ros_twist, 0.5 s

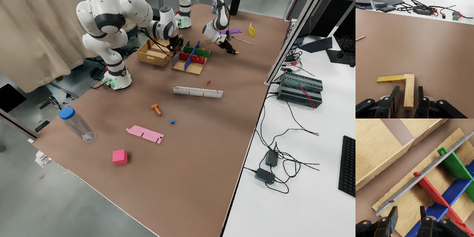R 269 -129 139, 2 34 -94, 54 79 30, 40. L 638 262 16, 76 32 -56, 38 -92 0, 34. Camera 852 -1152 858, -30 50 -81, 88 48 -2

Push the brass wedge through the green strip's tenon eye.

right_twist: {linear: {x: 0.000, y: 0.000, z: 0.000}, angular: {x: 0.00, y: 0.00, z: 0.00}}
right_gripper: {position: 0.040}
left_twist: {linear: {x: 0.000, y: 0.000, z: 0.000}, angular: {x: 0.00, y: 0.00, z: 0.00}}
left_gripper: {position: 0.034}
